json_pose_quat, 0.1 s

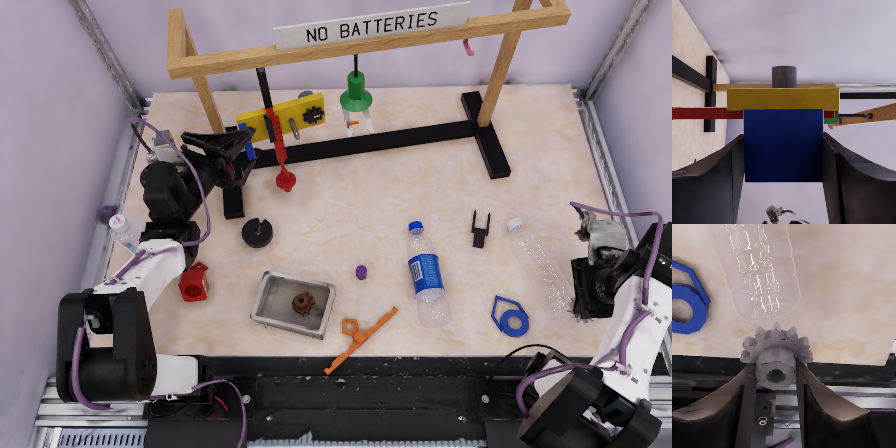R 143 -399 107, 36 0 -93, 9 -100 3, 27. L 404 205 265, 90 -43 0, 1 0 100, 50. Camera -157 16 960, 49 4 -87, 1 -100 -4
{"right": {"position": [0.143, -0.399, 0.107], "rotation": [0.009, 0.982, 0.048, 0.185], "gripper": 0.027}, "left": {"position": [0.404, 0.205, 0.265], "rotation": [0.598, 0.599, 0.378, 0.374], "gripper": 0.050}}

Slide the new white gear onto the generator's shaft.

{"right": {"position": [0.165, -0.336, 0.159], "rotation": [-0.034, 0.962, 0.038, 0.267], "gripper": 0.000}, "left": {"rotation": [0.599, 0.599, 0.378, 0.374], "gripper": 0.008}}
